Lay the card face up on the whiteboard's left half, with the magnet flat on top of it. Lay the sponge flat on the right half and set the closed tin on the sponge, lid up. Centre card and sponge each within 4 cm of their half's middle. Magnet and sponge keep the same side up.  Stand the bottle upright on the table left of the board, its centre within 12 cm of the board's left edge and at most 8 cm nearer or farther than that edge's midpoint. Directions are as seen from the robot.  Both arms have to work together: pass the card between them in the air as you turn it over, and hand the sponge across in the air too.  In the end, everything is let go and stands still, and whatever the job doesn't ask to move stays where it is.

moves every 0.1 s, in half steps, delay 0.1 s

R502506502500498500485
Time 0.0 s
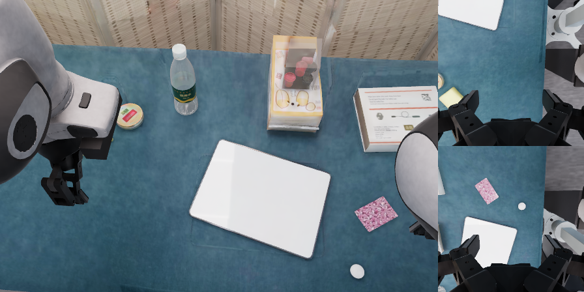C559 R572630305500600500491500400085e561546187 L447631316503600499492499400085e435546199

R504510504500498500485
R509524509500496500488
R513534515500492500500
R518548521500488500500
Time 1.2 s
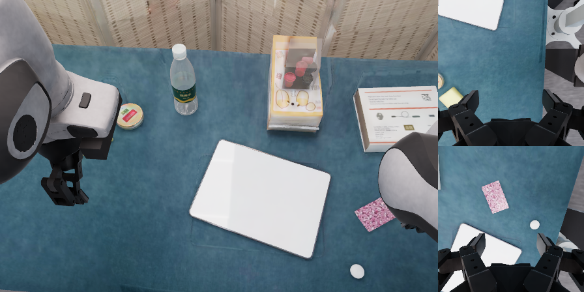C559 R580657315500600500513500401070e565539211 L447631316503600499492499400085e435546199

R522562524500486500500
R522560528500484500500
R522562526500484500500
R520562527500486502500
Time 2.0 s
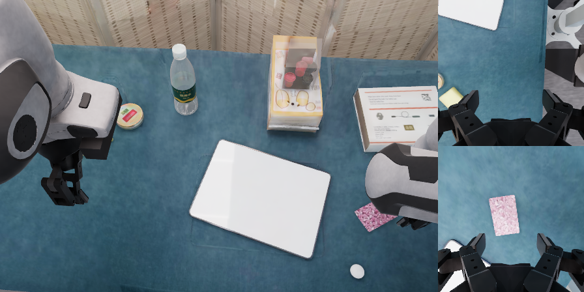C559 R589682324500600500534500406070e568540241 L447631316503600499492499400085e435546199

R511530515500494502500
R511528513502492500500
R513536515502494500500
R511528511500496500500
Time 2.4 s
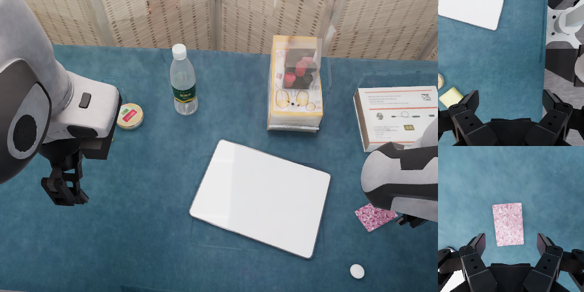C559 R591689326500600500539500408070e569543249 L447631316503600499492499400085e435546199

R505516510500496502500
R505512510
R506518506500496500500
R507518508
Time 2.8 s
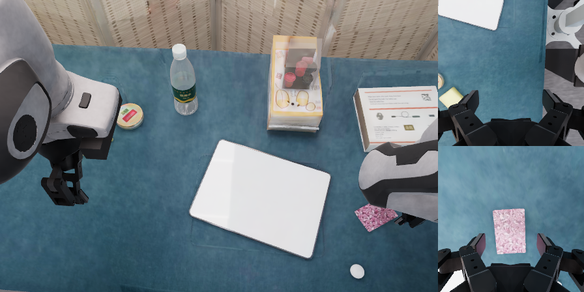C559 R592693328499600500542500409070e570545254 L447631316503600499492499400085e435546199

R505514508500498500500
R505512508500496500500
R505514508
R504510504
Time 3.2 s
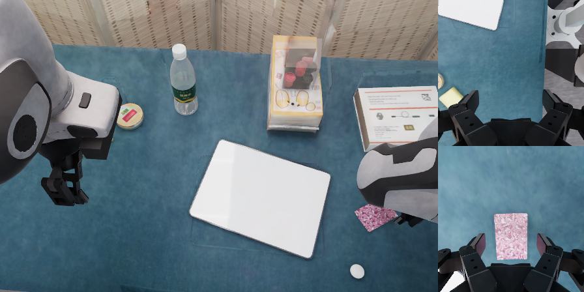C559 R593695329500600500544500410070e570546257 L447631316503600499492499400085e435546199

R502506502
hold
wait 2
R500506502
R500512502
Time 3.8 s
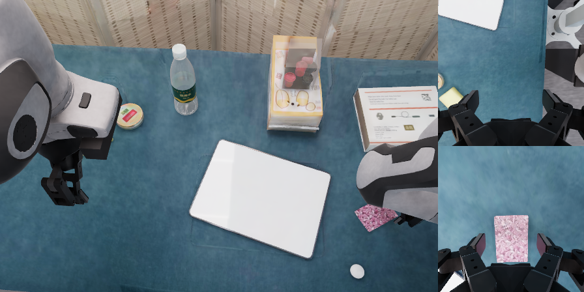C559 R593696329500600500544500410070e570547259 L447631316503600499492499400085e435546199

R500514502
R500514502500498500500
R500514502
R500512500
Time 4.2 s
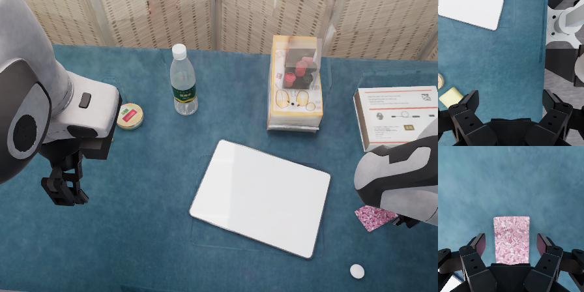C559 R593699329500600500545500411070e570548261 L447631316503600499492499400085e435546199

R502514500
R500514502
R500514502500498500500
R500514502
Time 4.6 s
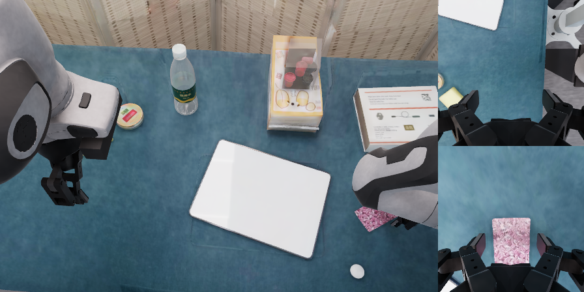C559 R593702329500600500545500411070e571549263 L447631316503600499492499400085e435546199

R500512502
R502510502
R500510502
R500510500
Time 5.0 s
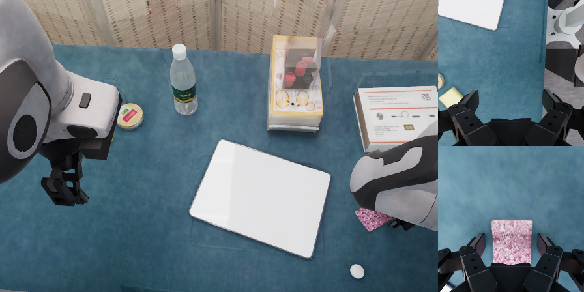C559 R593703329499600500546500411070e571551265 L447631316503600499492499400085e435546199

R500512500
R500512500
R502512502
R500500500
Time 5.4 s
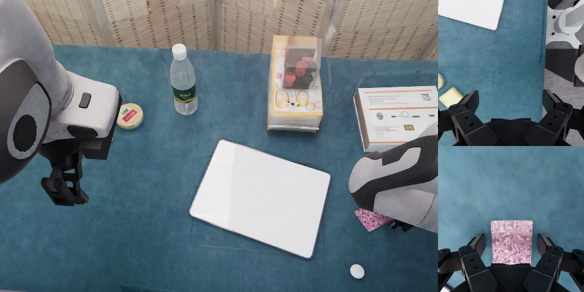C559 R593704329499600500546500411070e571551265 L447631316503600499492499400085e435546199

hold
R500498498
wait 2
R500500498500500500460 L500500500500500500490
R500500498500500500460 L500500500500500500490
R500500500500500500460 L500500500500500500493
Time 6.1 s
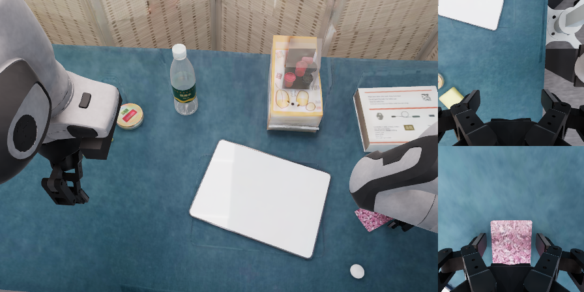C559 R593704329499600500545500411062e571551265 L447631316503600499492499400078e435546199

R498502498500500500460
R496506502500500500460
R496506502500500500460
R496506502500500500460
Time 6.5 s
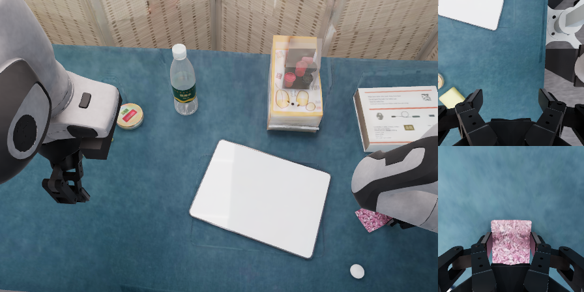C559 R593703329499600500545500411049e571550264 L447631316503600499492499400075e435546199

R496506502
R496506502
R496506502
R496506502
R496494502 L506502502500500496500
R496482502 L512504503499500492500
R490458501498500504490 L527512506499500480500
R486442497497502508490 L537518509498500472500
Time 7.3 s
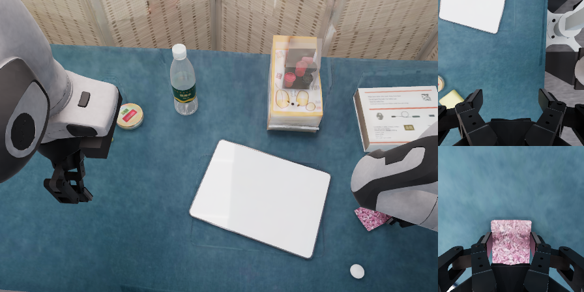C559 R593701329499600500545501411049e571549262 L449631316507600499493499400075e435546199

R465444495496506520490 L543522511497500466500
R447458494494508531490 L545522511497500466500
R437466495493508539490 L549520510497500464500
R440464498493510539490 L549522512497500464500
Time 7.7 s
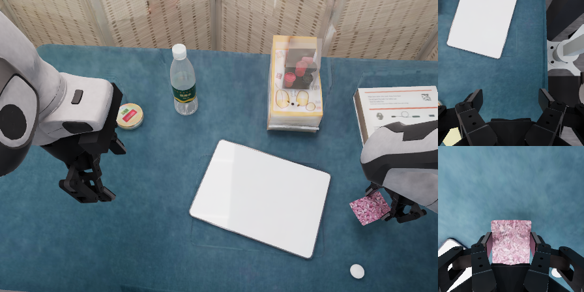C559 R585691328483599497541504409049e570545254 L458635318530595497493499400075e431544204

R438462499493510539490 L547520513497500464500
R436464497493510539490 L547520513499500466500
R436464497493510539490 L547520513499500466500
R438462499493510539490 L547520513497500464500
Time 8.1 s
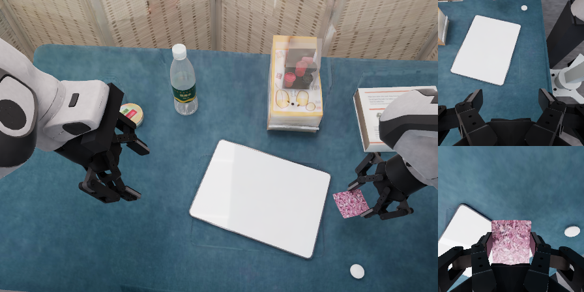C559 R571684327457590494532509406049e571544251 L468639320553585496493500400075e427542211

R438462499493508539490 L547522513497500464500
R436464499493508539490 L545520515499500466500
R438466499493510539490 L547518513499500466500
R440466498493510537490 L547518513497500464500
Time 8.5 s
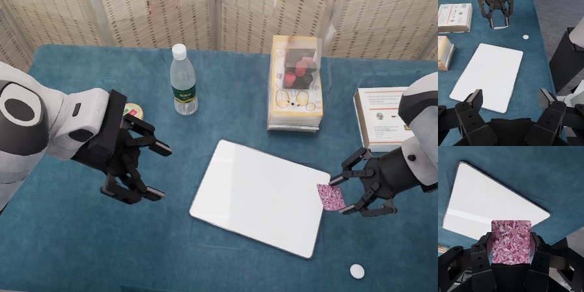C559 R558676326433574493522511403049e572544251 L477643322572569495493500400075e425540222

R440464498495510536490 L545520515497500464500
R438464501495510536490 L545518517497500466500
R436472501493510539490 L545518515497500466500
R436478501493510539490 L545518513497500464500
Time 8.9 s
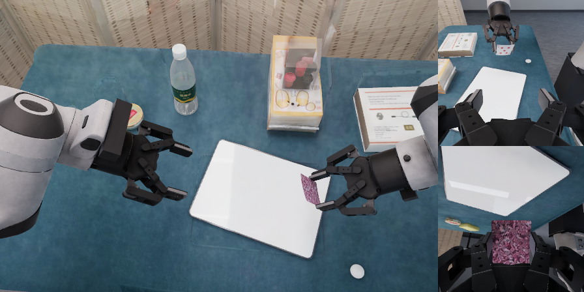C559 R545669325416554495512510401049e573545253 L487647324587549494493499400075e429539237

R434484505493510539490 L545520515499500464500
R434486509493512537490 L545520515499500464500
R432488509493510537490 L545518515497500466500
R430490507495510536490 L543518515497500466500
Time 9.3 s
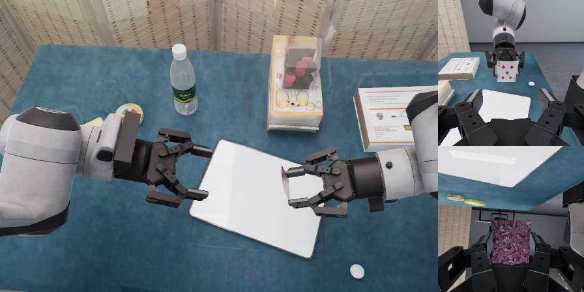C559 R531665326404529499502506400049e575548260 L496650326597525493493500400075e439541255

R436490507495510535490 L541516513498500470500
R448492508496508528490 L537514509498500476500
R462492507498506520490 L527510508501498482500
R470494506497504512490 L520502504501498490500
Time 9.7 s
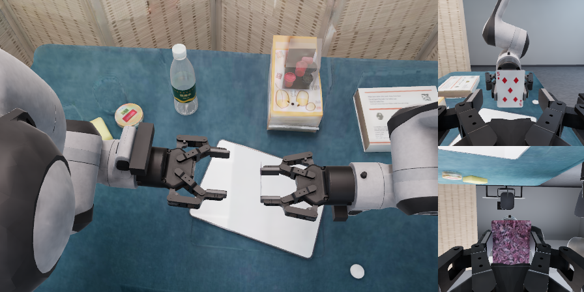C559 R519663327400507504496501400049e576553267 L504654328600505493493500400075e449547271

R474496504499504508490 L518502503500500494500
R476498504500502506490 L518500501
R482498503500502506490 L514502503
R484498503 L510504501
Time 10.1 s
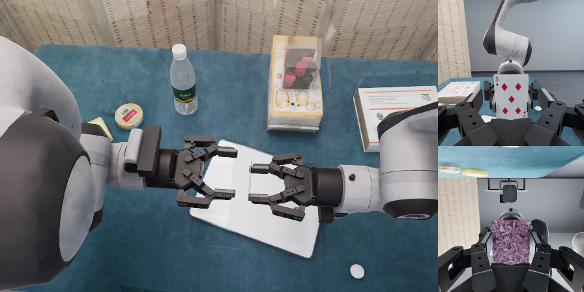C559 R514663327400501506494500400049e576554269 L508654328600501493493500400075e451549274

R488498503 L510504501500500498500
R488500503 L512504501
R486502503 L512504501
R488500503 L510500501
